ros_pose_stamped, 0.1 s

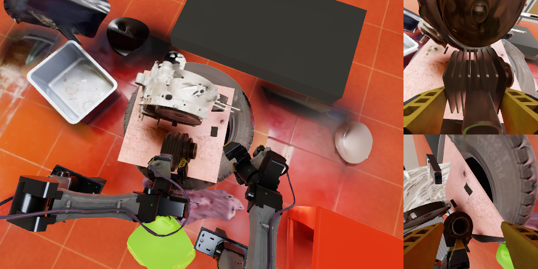R 317 -208 107, 38 60 -70, -41 -57 -71, 92. L 227 -14 96, 85 15 -51, 24 -97 11, 75. Camera 212 -136 834, 19 7 -98, 37 -93 0
right_pose: {position: {x: 0.3167, y: -0.2078, z: 0.1065}, orientation: {x: -0.881, y: 0.274, z: -0.100, w: 0.371}}
right_gripper: {position: 0.0921}
left_pose: {position: {x: 0.2267, y: -0.0140, z: 0.0962}, orientation: {x: -0.859, y: -0.131, z: -0.495, w: 0.012}}
left_gripper: {position: 0.0751}

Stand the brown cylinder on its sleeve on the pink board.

right_pose: {position: {x: 0.3004, y: -0.2553, z: 0.0757}, orientation: {x: -0.885, y: 0.370, z: -0.031, w: 0.281}}
right_gripper: {position: 0.0930}
left_pose: {position: {x: 0.2295, y: -0.0293, z: 0.1061}, orientation: {x: -0.852, y: -0.141, z: -0.504, w: 0.034}}
left_gripper: {position: 0.0344}
